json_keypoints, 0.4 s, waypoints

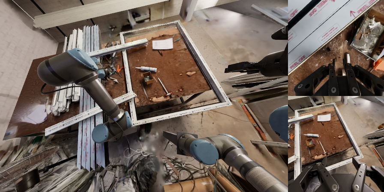R 379 -368 568, 48 0 -87, 2 -100 1, 87. L 580 600 54, 3 8 -100, 96 -27 0, 31. Camera 84 -5 904, 35 12 -93, 14 -99 -8
{"right": {"points": [320.9, -367.7, 672.8, 377.9, -314.3, 567.1, 380.3, -421.5, 568.6]}, "left": {"points": [576.4, 590.4, 173.5, 604.0, 593.4, 54.1, 555.1, 607.1, 53.9]}}

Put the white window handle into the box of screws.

{"left": {"points": [609.8, 559.1, 173.8, 634.4, 551.8, 53.9, 585.3, 564.6, 53.8]}}
